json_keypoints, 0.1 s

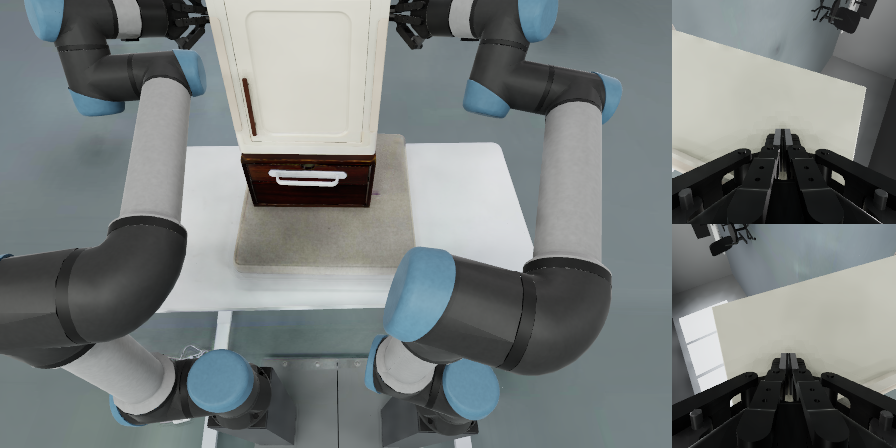R 619 -72 607, 61 70 -37, -51 -1 -86, 1. L 617 285 596, 63 -68 -37, 51 1 86, 1. Camera -146 23 1050, 53 1 -85, 2 -100 1
{"right": {"points": [545.6, -155.4, 651.3, 624.5, -71.4, 616.2, 613.6, -71.6, 597.8]}, "left": {"points": [541.4, 366.9, 639.8, 622.7, 285.2, 605.0, 611.9, 284.9, 586.7]}}

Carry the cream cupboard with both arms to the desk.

{"right": {"points": [543.8, -151.5, 656.5, 622.0, -66.7, 621.7, 611.7, -67.0, 604.0]}, "left": {"points": [539.2, 361.8, 650.3, 619.8, 279.0, 616.4, 609.8, 278.8, 598.9]}}
